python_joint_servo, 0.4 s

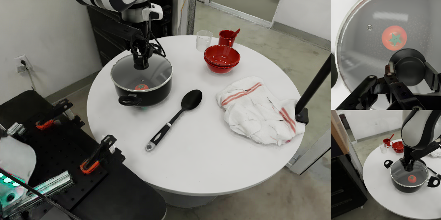R joints 11 34 -2 -126 2 157 8, 528 80 158, 0 -1 -100, 1 100 -1, 46. Camera 72 -403 628, 51 41 -76, 61 -79 -2
arm.servo_j([0.192, 0.593, -0.039, -2.195, 0.031, 2.741, 0.136])
arm.gripper.move(0.046)

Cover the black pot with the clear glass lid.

arm.servo_j([0.192, 0.599, -0.037, -2.187, 0.031, 2.743, 0.136])
arm.gripper.move(0.005)
